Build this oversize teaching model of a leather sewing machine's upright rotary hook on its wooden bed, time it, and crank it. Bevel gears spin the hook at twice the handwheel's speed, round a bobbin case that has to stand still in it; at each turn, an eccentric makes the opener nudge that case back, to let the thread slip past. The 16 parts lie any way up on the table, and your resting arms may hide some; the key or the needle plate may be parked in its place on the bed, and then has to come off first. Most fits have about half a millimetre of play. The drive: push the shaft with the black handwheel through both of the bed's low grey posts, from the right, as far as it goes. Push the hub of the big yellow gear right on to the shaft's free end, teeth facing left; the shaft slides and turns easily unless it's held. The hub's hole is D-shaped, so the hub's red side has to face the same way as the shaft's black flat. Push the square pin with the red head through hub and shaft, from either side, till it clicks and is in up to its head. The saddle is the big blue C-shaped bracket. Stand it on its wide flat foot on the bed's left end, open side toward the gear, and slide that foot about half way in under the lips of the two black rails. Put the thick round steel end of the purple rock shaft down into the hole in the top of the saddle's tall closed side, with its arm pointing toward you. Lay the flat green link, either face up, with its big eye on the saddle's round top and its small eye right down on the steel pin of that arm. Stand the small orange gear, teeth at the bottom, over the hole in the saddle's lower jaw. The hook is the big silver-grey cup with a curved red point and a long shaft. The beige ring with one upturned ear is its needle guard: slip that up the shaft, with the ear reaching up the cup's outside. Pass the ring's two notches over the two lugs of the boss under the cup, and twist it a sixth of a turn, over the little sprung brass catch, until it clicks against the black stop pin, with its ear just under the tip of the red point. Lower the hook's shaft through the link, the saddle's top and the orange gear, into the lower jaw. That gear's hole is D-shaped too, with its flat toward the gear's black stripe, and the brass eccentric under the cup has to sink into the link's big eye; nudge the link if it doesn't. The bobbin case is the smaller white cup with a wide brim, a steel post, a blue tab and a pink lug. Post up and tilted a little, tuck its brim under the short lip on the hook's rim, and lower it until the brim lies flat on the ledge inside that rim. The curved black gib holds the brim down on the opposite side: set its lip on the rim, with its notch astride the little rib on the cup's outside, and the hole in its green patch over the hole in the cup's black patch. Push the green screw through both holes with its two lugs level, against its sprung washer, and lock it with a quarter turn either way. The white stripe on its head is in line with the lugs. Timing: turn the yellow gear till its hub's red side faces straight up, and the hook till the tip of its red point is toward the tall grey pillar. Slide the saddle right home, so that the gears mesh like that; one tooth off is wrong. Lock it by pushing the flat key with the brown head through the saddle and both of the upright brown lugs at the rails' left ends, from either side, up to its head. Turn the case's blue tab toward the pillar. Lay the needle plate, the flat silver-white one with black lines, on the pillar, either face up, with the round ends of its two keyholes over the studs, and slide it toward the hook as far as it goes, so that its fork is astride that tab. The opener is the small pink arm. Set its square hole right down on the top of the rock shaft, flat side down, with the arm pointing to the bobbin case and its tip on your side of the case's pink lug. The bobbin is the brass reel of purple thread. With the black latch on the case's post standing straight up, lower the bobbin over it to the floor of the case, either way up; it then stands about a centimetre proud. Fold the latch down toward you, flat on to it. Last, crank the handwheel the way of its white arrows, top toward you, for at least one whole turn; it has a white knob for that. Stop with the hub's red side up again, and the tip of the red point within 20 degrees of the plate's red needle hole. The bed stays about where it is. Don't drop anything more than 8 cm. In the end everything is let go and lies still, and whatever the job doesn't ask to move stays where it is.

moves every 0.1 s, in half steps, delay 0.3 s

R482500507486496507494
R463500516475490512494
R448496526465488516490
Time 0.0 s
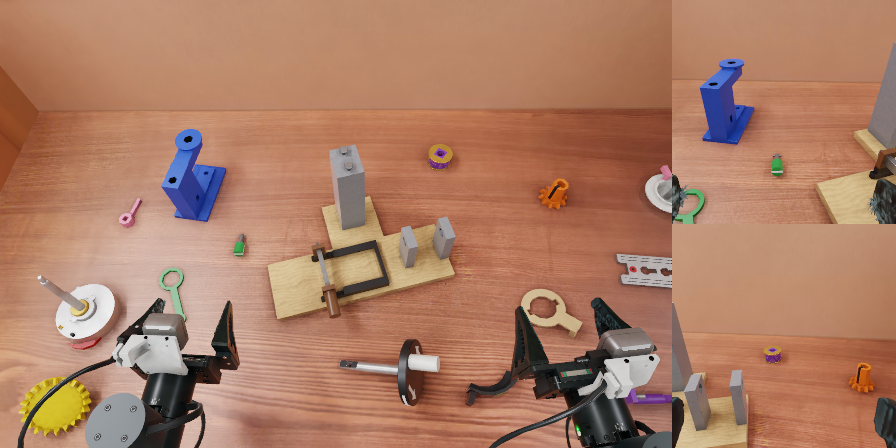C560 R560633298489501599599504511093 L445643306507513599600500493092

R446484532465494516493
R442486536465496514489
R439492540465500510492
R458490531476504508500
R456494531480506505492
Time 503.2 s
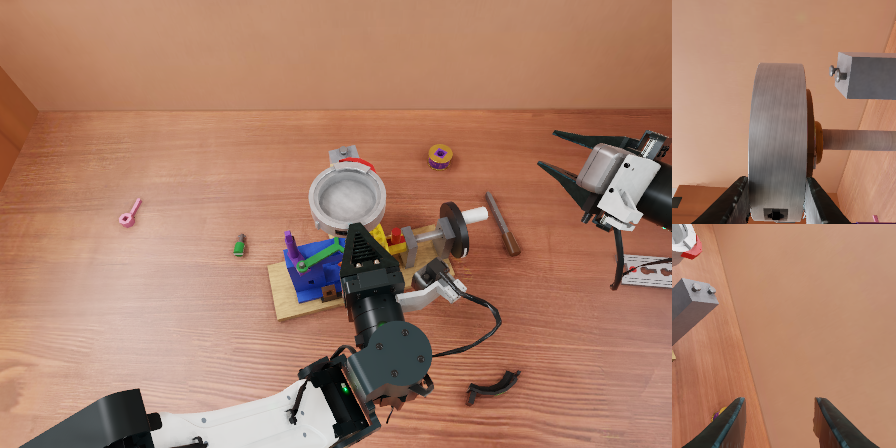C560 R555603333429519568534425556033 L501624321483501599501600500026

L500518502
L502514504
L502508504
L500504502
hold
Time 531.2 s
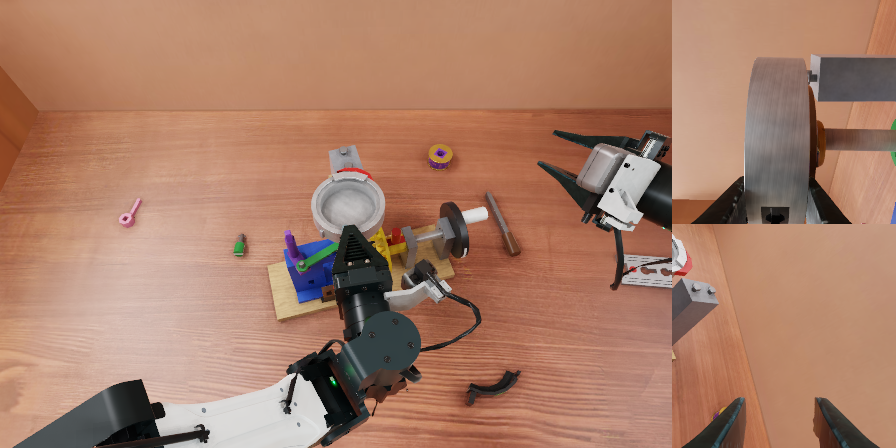C560 R555603333429519568534425556033 L499631324487505599500600495026

L498498498504506498490
L494496496506512498490
L493498492508516499490
L493496490508518501490
L497494488508514503490
L501494488510510503490
L501492490508506503490
L503496492504504504490
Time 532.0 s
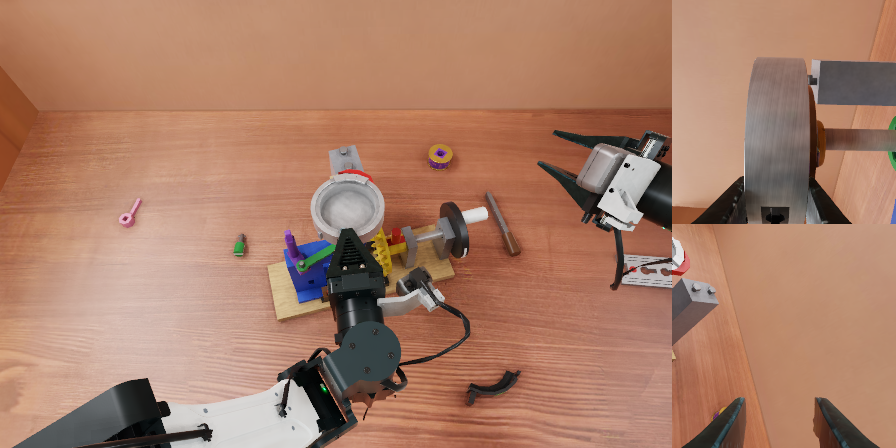C560 R555603333429519568534425556033 L498631323494502600501600498026

L502496494
L502496494
L502496494
L502496494
L502496494
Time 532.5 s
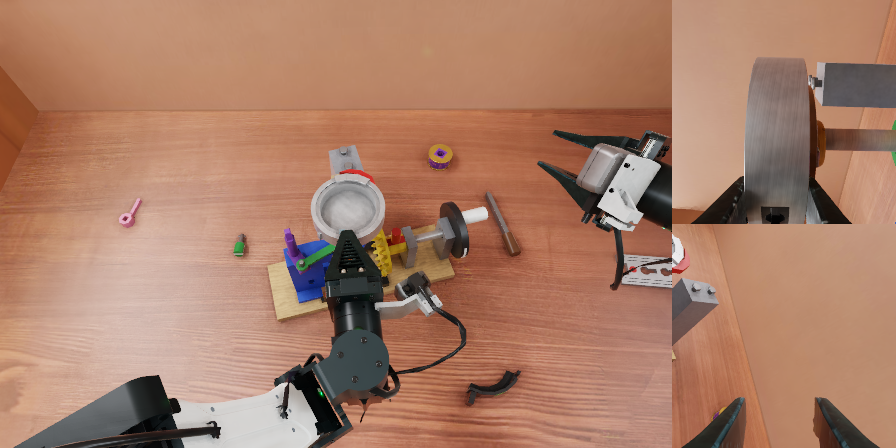C560 R555603333429519568534425556033 L498631323494499600500600501026

L502494494
L500494496
L500494498
L498496498
L500494496
L500498498
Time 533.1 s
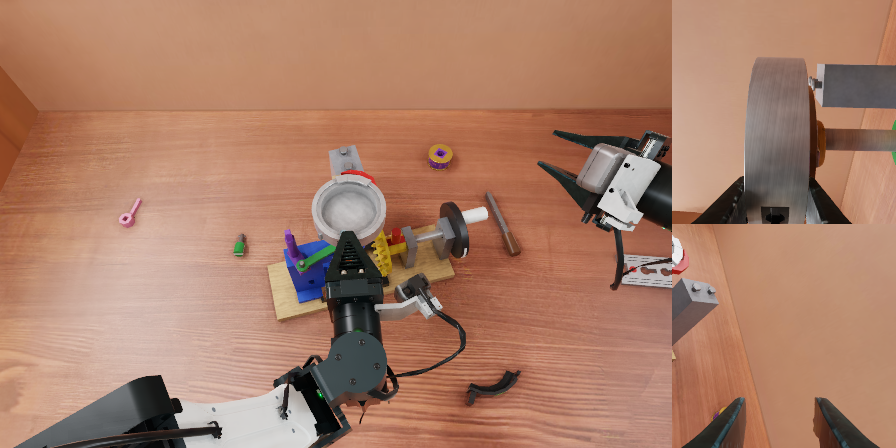C560 R555603333429519568534425556033 L499631322496499600499600501026

L498500498
L496502500
L496504502
L496506502
L496510502
L496512502
L496516504
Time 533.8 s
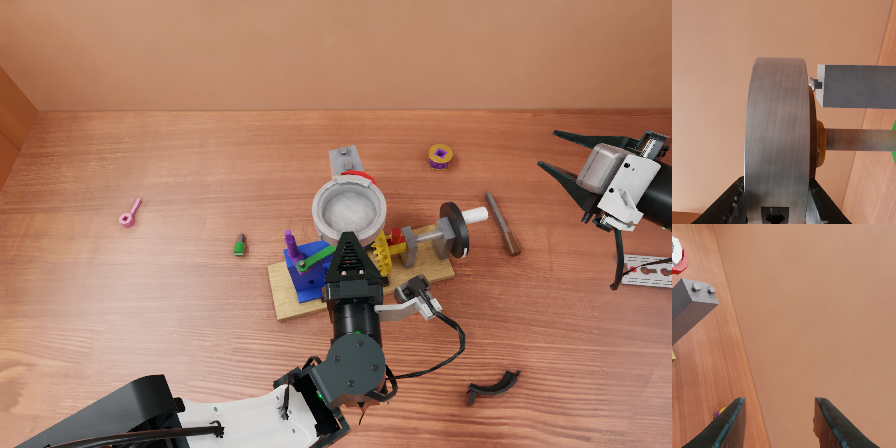C560 R555603333429519568534425556033 L499631322496498600499600502026

L498516504
L498514504
L498514504
L498514504
L498514504
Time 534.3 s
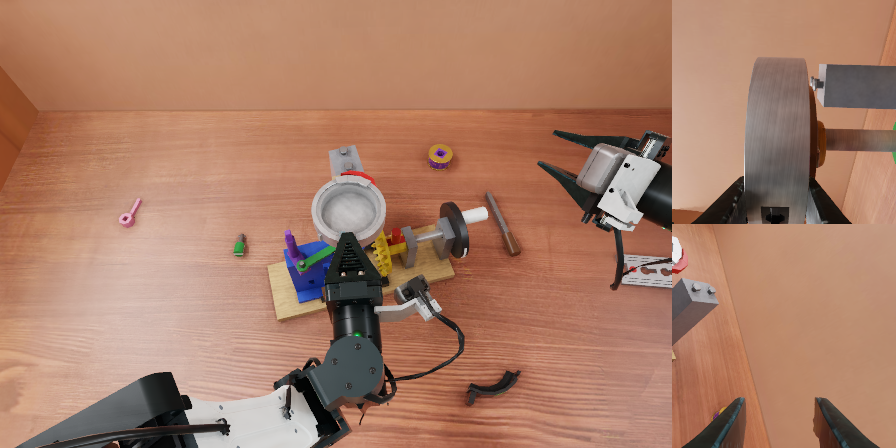C560 R555603333429519568534425556033 L498631322496497600500600503026

L498514504
L498514504
L498514504
L498502500500500498490
L500492496502500496490
L500492498
L500492498
L500492498
L500492498
L500492498
L500492498
L498492498
L498494500
L498494500
L498494500
L498494500
L498494498
L496498502500500498490
L495502508496500500490
L496502506
L496502506
L496504504
L494504504
L496506504
L496506504
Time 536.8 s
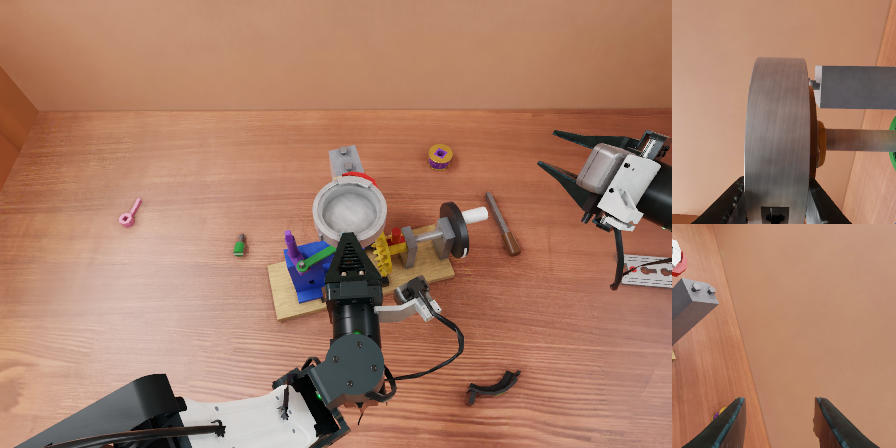C560 R555603333429519568534425556033 L499632322497498600499600502026

L494506504
L496506504
L496506504
L496506504
L496506504
L496506504
L496506504
L496506504
L496504504
L498504502
L498504502
L498504502
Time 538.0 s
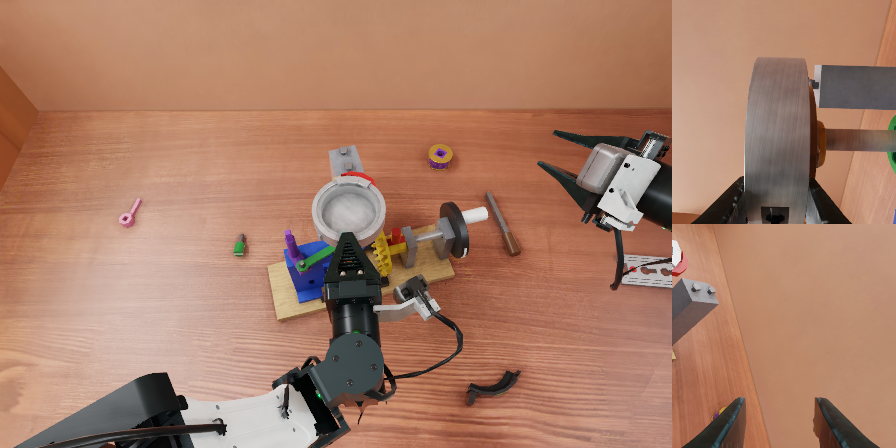C560 R555603333429519568534425556033 L498632322496498600500600502026

hold
L498504502
L498504502
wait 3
L498504502
L498504504
L498506504498500500514
L498508504
L500512504
L506516498496500502490
L506522498496502502490
L504522498496500502494
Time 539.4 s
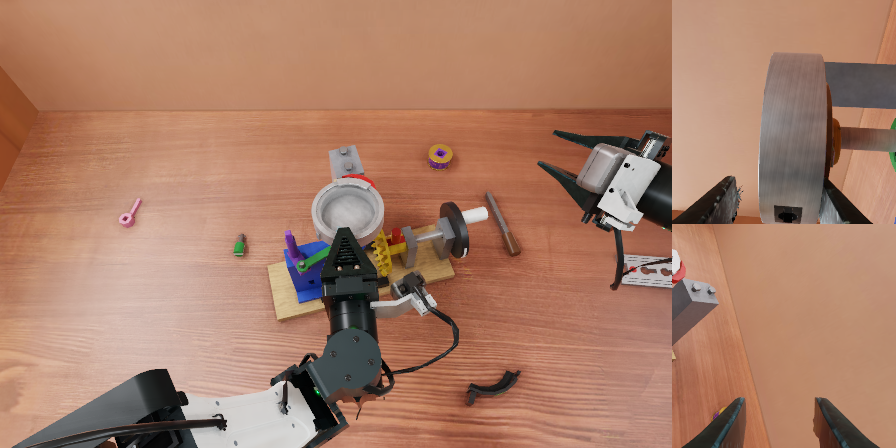C560 R555603333429519568534425556033 L497632324496498600502600502038

L504518496
L504514496
L502508494
L502506494
L502506494
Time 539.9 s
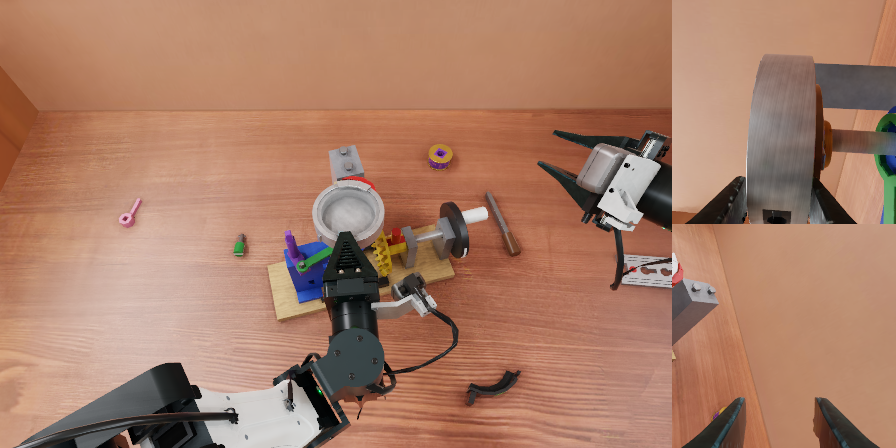C560 R555603333429519568534425556033 L498635324495500600502600500029

L502506494
L502506494
L502506494
L502506494
L502506494
L500506496
L500504498
L500504498
L500504498
L500504498
L500504498
L500504498
L500504498
L500504498
L500504498
hold
L502496498
L502496498
L502496498
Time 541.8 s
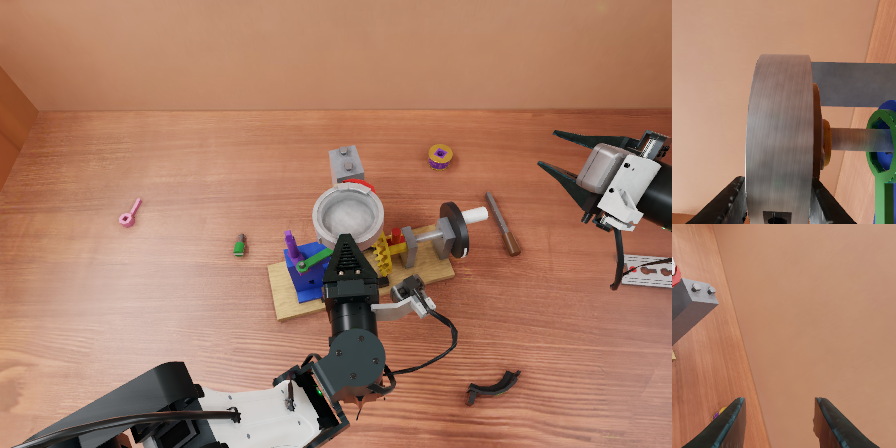C560 R555603333429519568534425556033 L498636324495501600500600499029

L502496498
L504502498500502498500
L506510496500504498500
L506518496
L506522496500506500500
L506522498
L508520497502506500500
L508520497
L506520498
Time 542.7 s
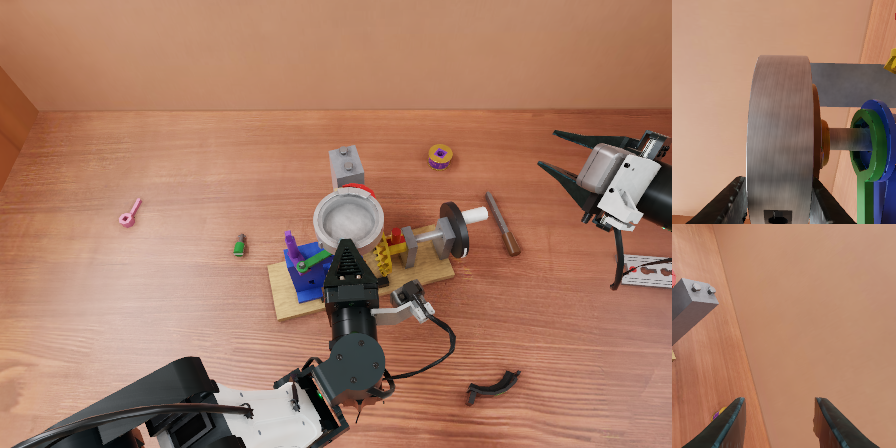C560 R555603333429519568534425556033 L498640323497501600500600499029

L506512500
L508510499
L508510499
L506512500
L506512500
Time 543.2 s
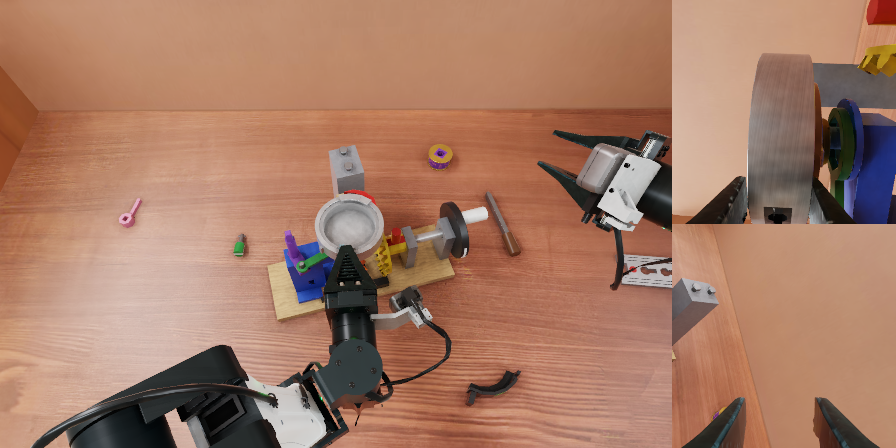C560 R555603333429519568534425556033 L498643323497500600501600500029

L506514500
L504516500498504504500
L504516500498504504500
L504514500498504504500
L504514500496504506500
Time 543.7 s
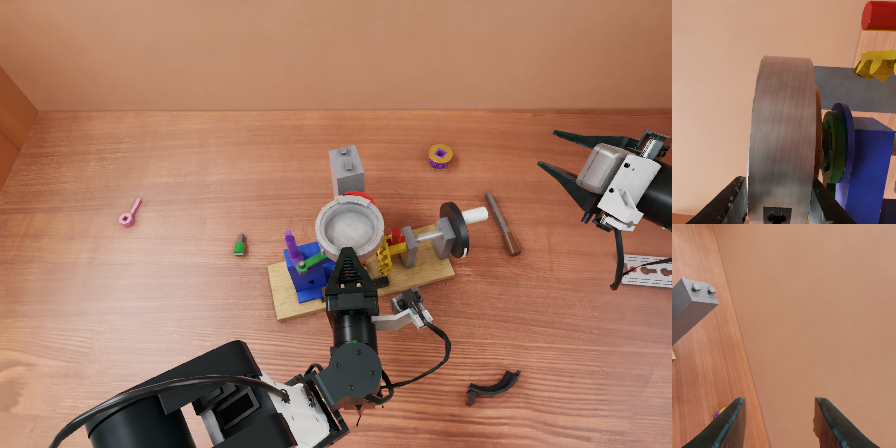C560 R555603333429519568534425556033 L498645323497499600503600501029

L504514500496504506500
L504512500496504506500
L504512500498504506500
L502510500498504504500
L504512500496504506500
L504512500496504506500
L504512500496504506500
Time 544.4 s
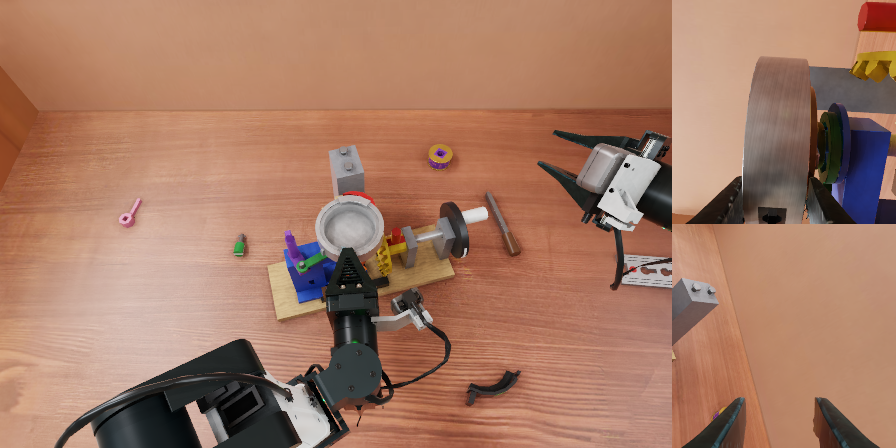C560 R555603333429519568534425556033 L498645323497499600504600501029

L504510500498504506500
L504510500498504506500
L504512500496504506500
L504512500496504506500
L504512500496504506500
L504510500496504506500
L504510500498504506500
L502510500498504506500
L504512500496504506500
L504512500496504506500
L504512500496504506500
L504510500496504506500
L504510500498504506500
L504510500498504506500
L504512500496504506500
L500506502496506506500
L496498506494506506500
L496498506494506504495
L500498504498506502495
L498500504500504500494
L498500504498504500495
L498500504498504500495
